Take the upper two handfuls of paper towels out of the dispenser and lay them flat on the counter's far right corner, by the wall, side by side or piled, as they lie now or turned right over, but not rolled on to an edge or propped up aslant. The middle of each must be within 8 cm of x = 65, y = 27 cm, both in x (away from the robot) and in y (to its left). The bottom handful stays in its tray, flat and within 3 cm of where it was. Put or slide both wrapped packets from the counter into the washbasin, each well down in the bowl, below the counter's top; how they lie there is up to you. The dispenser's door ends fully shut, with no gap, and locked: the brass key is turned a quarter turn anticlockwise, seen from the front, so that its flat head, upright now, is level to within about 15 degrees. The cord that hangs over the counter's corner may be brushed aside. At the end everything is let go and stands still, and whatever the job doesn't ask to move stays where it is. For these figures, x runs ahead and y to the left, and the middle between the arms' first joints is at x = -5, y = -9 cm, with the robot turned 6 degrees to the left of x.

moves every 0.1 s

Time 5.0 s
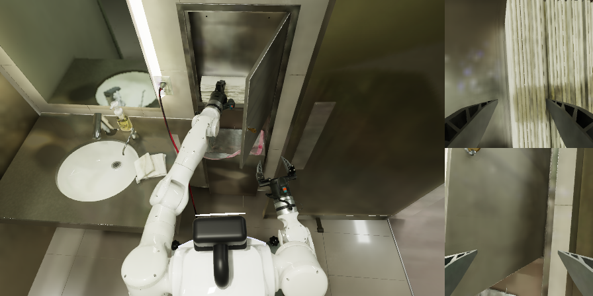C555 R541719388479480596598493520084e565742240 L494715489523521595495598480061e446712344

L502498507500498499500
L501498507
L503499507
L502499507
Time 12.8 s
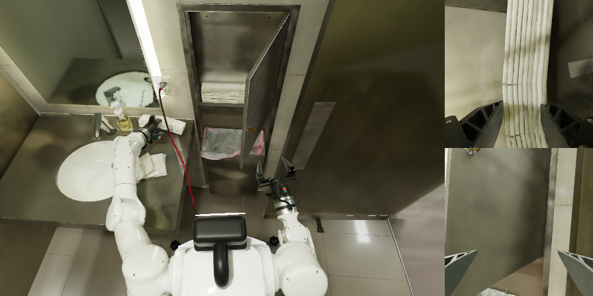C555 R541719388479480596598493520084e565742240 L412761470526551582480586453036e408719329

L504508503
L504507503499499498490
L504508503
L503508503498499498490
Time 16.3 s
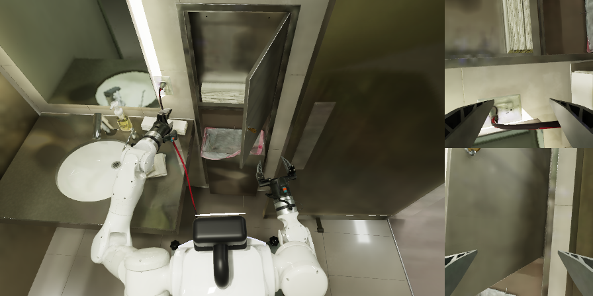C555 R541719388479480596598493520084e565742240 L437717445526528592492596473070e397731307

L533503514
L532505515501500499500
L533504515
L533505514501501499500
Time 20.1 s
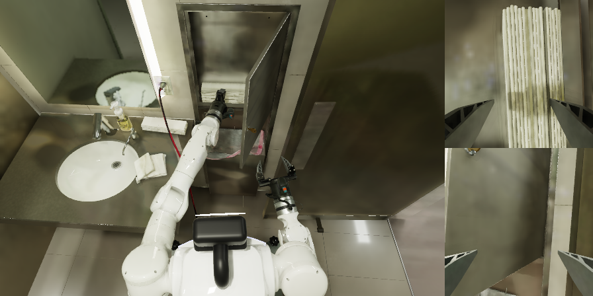C555 R541719388479480596598493520084e565742240 L494727486525521595495598480070e445719341

L500499508
L501498508500498500500
L500499508
L501499507
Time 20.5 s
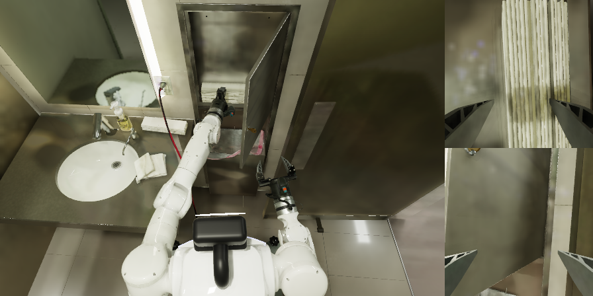C555 R541719388479480596598493520084e565742240 L495727489523521595496598480070e449716342

L500499506500499500500
L500498506
L501498507
L501499507
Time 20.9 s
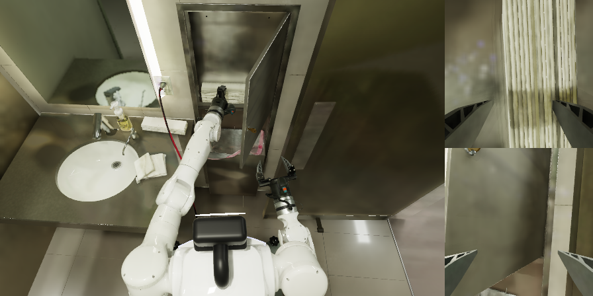C555 R541719388479480596598493520084e565742240 L495727491523520595496598480070e452711344

L501499507
L500500508
L500500506
L500500500
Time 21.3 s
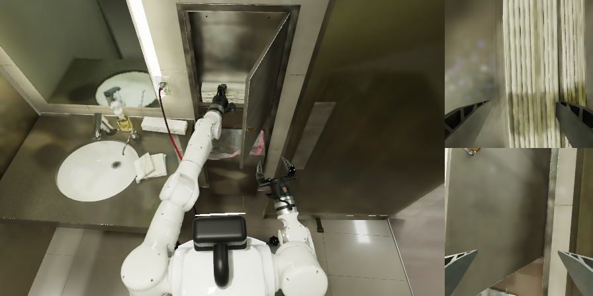C555 R541719388479480596598493520084e565742240 L495727494523521595496598480070e456705345

L500500500
hold
hold
L499501500500500500460
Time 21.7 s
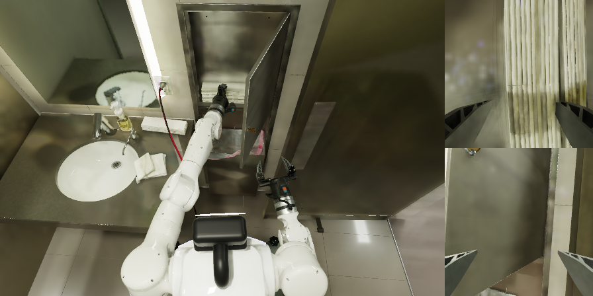C555 R541719388479480596598493520084e565742240 L496727494523521595496598480063e456705345

L499501500500500500460
L499498501501500500460
L499497501501500500460
L499497501500500500460
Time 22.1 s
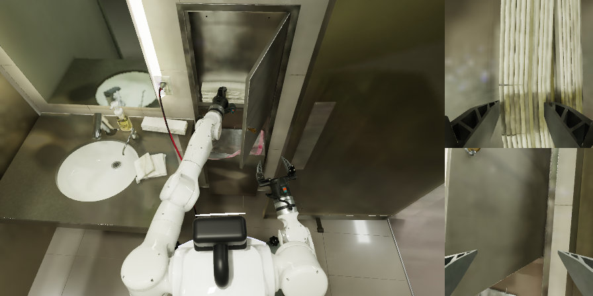C555 R541719388479480596598493520084e565742240 L496727494523521595496598480045e456706345

L499497500500500500460
L499498500500500500460
hold
hold
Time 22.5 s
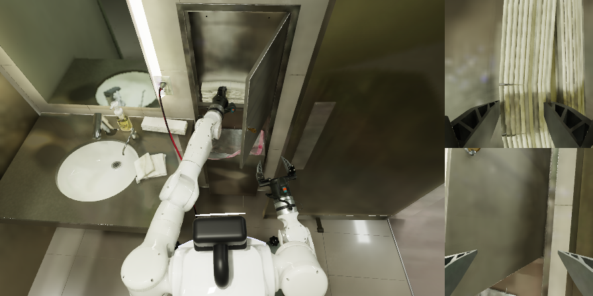C555 R541719388479480596598493520084e565742240 L495727494523521595496598480045e455707345

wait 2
L499499492
L498497484
L497499473
L496501466
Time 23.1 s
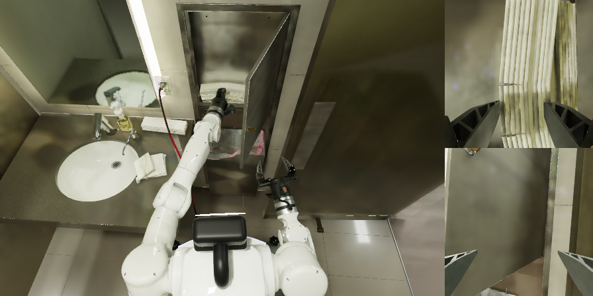C555 R541719388479480596598493520084e565742240 L494724486522521595496598480045e447717341

L495500464
L495500464
L493500464
L492500464499501501490
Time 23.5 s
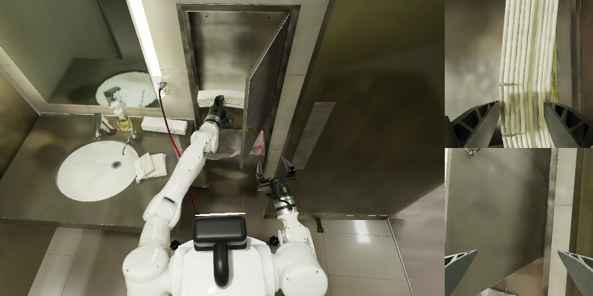C555 R541719388479480596598493520084e565742240 L492722472523521595496598480045e436728334

L489500465
L488499466499502501490
L487500466499502502490
L485499467499501502490
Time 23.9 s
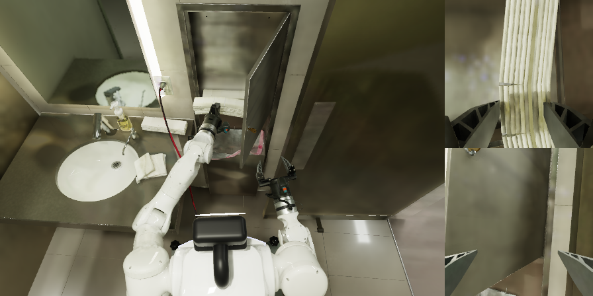C555 R541719388479480596598493520084e565742240 L488720458524522594493598479045e426734327

L486499467498501501490
L486499467498502501490
L486499466
L485500467499501501490
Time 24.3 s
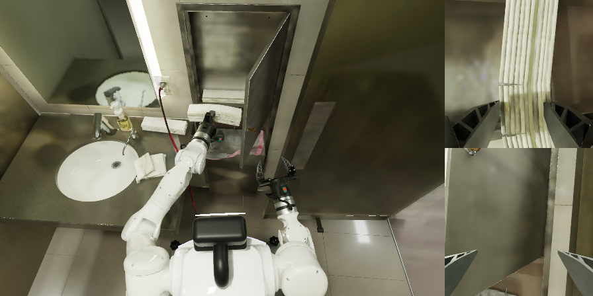C555 R541719388479480596598493520084e565742240 L483719445526524594492597478045e417736320

L485501467498502502490
L483500468498501502490
L480500469498501502490
L479502470498502502490
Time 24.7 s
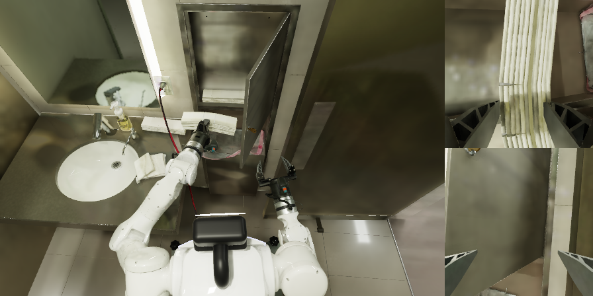C555 R541719388479480596598493520084e565742240 L476718432528526592489596476045e407736312

L475503473498501503490
L473505475498501503490
L471506478498502503490
L469508480498501504490
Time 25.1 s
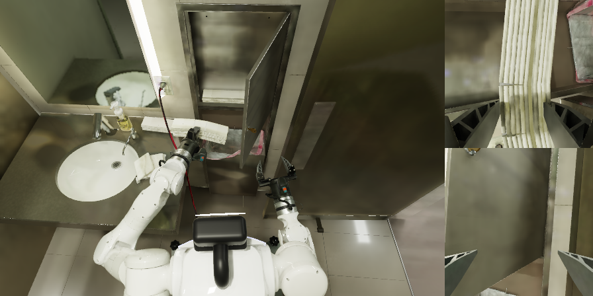C555 R541719388479480596598493520084e565742240 L466718423529529591485595474045e397734302

L466509484498501504490
L466510487498501504490
L463511492497500504490
L464513494497501504490
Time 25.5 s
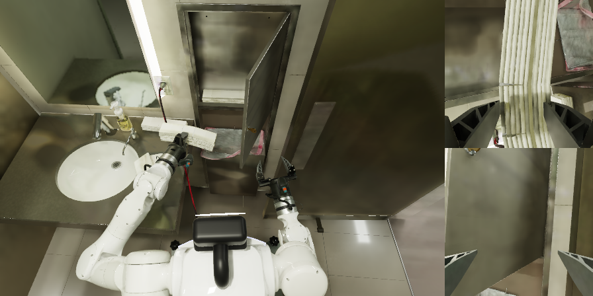C555 R541719388479480596598493520084e565742240 L453720418530532590480594473045e389729291

L463513498498501505490
L461516501497500505490
L462516503497500504490
L462515504498500504490
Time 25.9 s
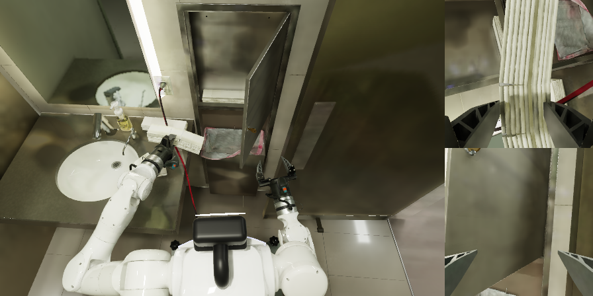C555 R541719388479480596598493520084e565742240 L439724418529536589474592471045e384724283

L463515504497500504490
L463516504497500504490
L463514505498500504490
L463515505497499503490
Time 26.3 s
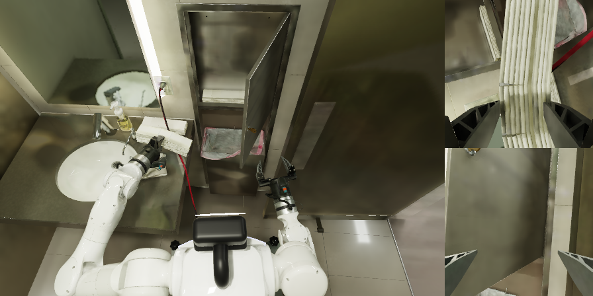C555 R541719388479480596598493520084e565742240 L425729419529540587469590469045e382720280

L463514504497500503490
L463513504498500504490
L462513505498500504490
L463513505498500504490
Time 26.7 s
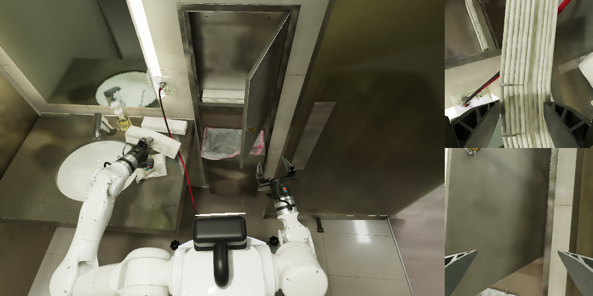C555 R541719388479480596598493520084e565742240 L412733421528543586464587468045e380717278

L462512506498500504490
L463513506498500503490
L465513510498499504490
L467513514498499504490
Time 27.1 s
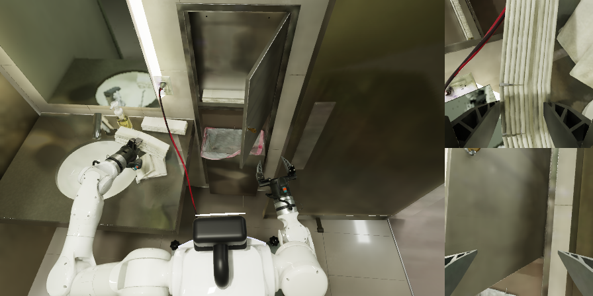C555 R541719388479480596598493520084e565742240 L398739424526547584459584466045e379715281

L480512522498499503490
L490510529499499503490
L508507531500499501490
L517503532
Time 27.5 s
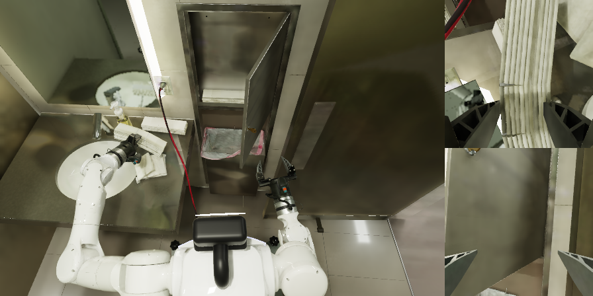C555 R541719388479480596598493520084e565742240 L396744434523550584456582463045e382718291

L525502530501499499490
L525502528501498500490
L527503526500498499490
L528505526
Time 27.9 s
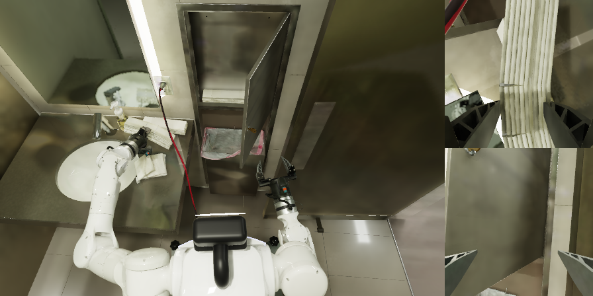C555 R541719388479480596598493520084e565742240 L405746445520550584457582462045e389723302

L527510523499498496490
L527515519498497493490
L522523509496497490490
L515524501495497490490
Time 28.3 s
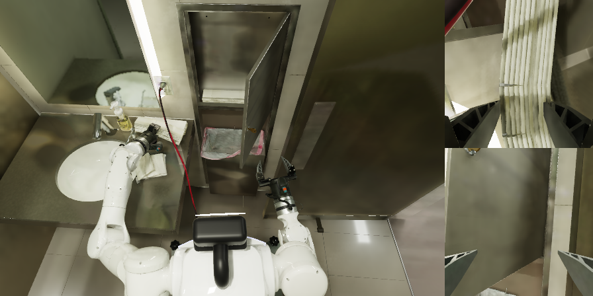C555 R541719388479480596598493520084e565742240 L413751451522549584465585460045e395727309

L509523497495497491490
L505515497497499494490
L504513497497499495490
L503513497497498495490
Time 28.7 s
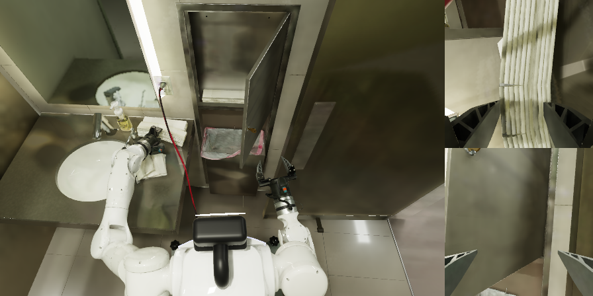C555 R541719388479480596598493520084e565742240 L415757451524550583475586455045e397729309

L504515496497499495490
L504513496498499496490
L503511497498499496490
L504511497498499496490
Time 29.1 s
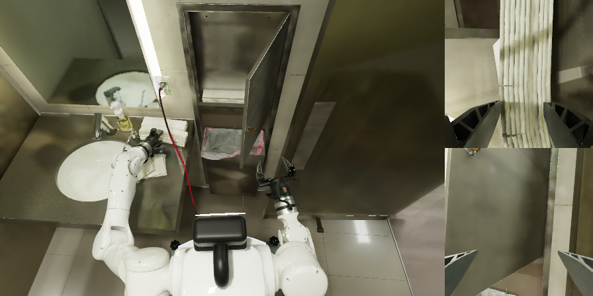C555 R541719388479480596598493520084e565742240 L416760450526551582481586453045e397731308

L504511497498499496490
L504511496498500496490
L503508497
L501506498
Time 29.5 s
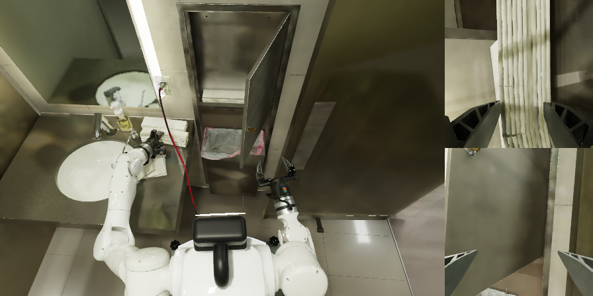C555 R541719388479480596598493520084e565742240 L417763449527550582484586452045e398731308

L501504499
L501504499
L502503499
L502503499
L501503499
L501502499
L501502499
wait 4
L500499500500500500516
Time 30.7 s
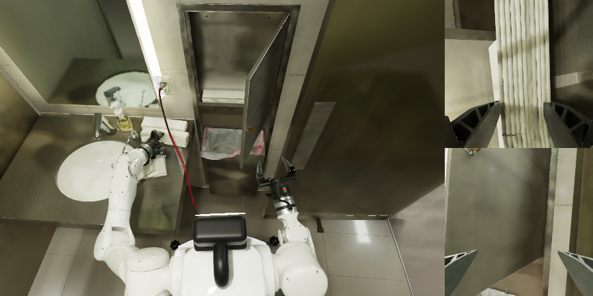C555 R541719388479480596598493520084e565742240 L417763449528551581485586451046e398732308

L500498501500500500516
L500496500500500500517
L499493498500500500506
L495486489
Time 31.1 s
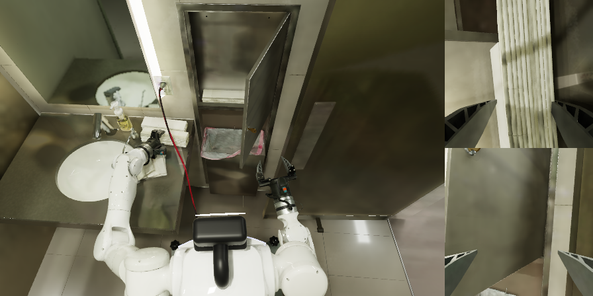C555 R541719388479480596598493520084e565742240 L418763449528551581485586451063e398732307

L490482481
L488483475496497502513
L490484471491494502513
L494481471491494502516
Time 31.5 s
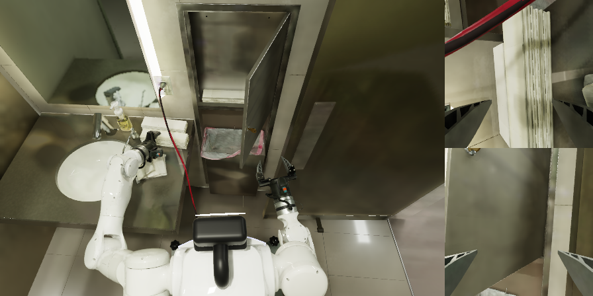C555 R541719388479480596598493520084e565742240 L415755438524558578488581443078e393729301

L494479472491495502510
L494481471490494502505
L494479472489493502500
L499481476487493502500
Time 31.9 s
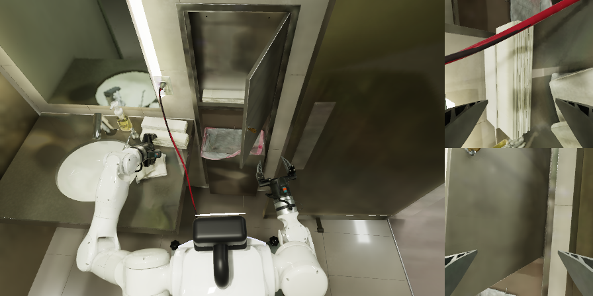C555 R541719388479480596598493520084e565742240 L413750425516572568493570429084e389725301

L502483480486492503500
L507487487486491503500
L511490493487491502500e501474530
L513493495487492501500e500467530
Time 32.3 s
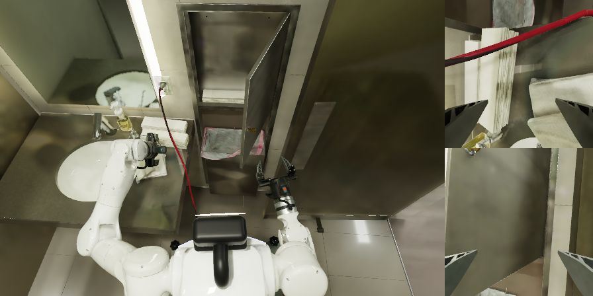C555 R541719388479480596598493520084e565742240 L417748418507586551502551414084e389717311

L506492494486491503500
L505491495487491502500
L500489497490492503500
L497489499492493503500
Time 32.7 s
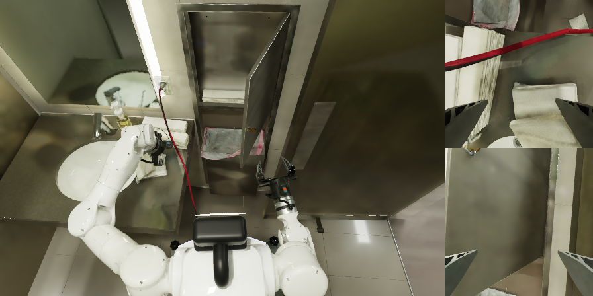C555 R541719388479480596598493520084e565742240 L421748414501594534511534406084e388700320

L496491501496496502500
L498493501497497502500
L502497497494496501500
L503496497493495501500
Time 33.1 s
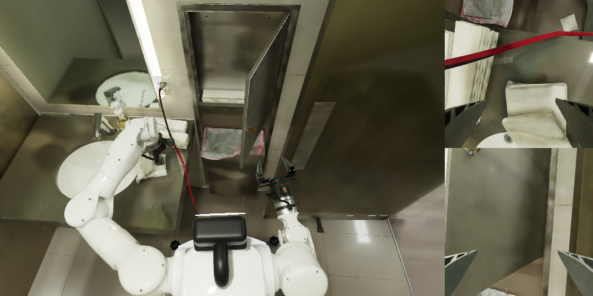C555 R541719388479480596598493520084e565742240 L422748413499597525515525405084e390691324

L502494499493494501500
L501494501496497501500
L498494503
L498497501
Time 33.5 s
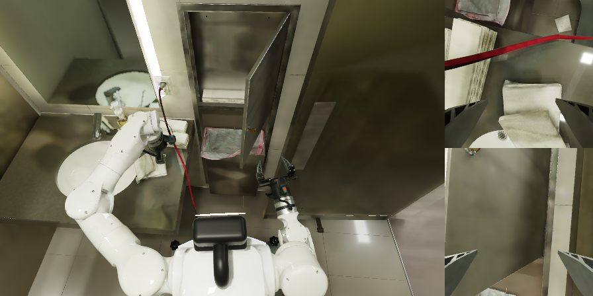C555 R541719388479480596598493520084e565742240 L423747413497598521518521404084e392685327

hold
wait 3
L502508501497499500496
L506516503494498499500
L511525504491498499494
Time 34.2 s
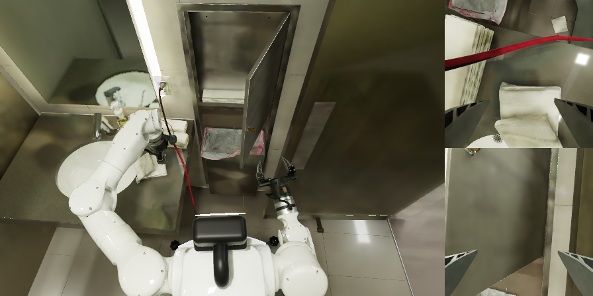C555 R541719388479480596598493520084e565742240 L424751413498599515521515403080e395685329

L513531504489498498500e528498522
L510536503492499499500
L503535504497499501500
L498532498
